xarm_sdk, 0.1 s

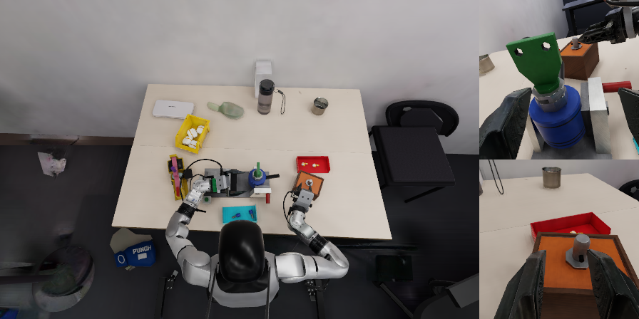R 302 -270 110, 90 -39 -18, -39 -92 1, 33. L 317 -15 149, 9 -99 -7, -96 -7 -25, 70. Camera 2 0 1058, 41 0 -91, -4 -100 -2
right.set_servo_cartesian([302.1, -270.3, 109.9, 175.2, -79.7, -18.4])
right.set_gripper_position(340)
left.set_servo_cartesian([316.5, -15.2, 149.4, -106.4, -74.7, -159.1])
left.set_gripper_position(723)

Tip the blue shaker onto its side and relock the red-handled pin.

right.set_servo_cartesian([302.2, -242.1, 136.4, 158.5, -79.0, 0.3])
right.set_gripper_position(356)
left.set_servo_cartesian([310.1, -20.2, 144.5, -107.4, -67.5, -160.5])
left.set_gripper_position(731)
